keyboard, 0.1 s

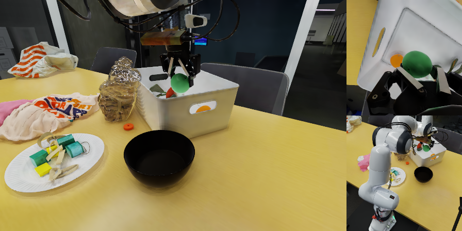R 32 178 576, 14 99 7, -81 8 59, 69. Camera 332, 0 47 88, 100 -1 0

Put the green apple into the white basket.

> d6 f14 w15 q3 l1 x41
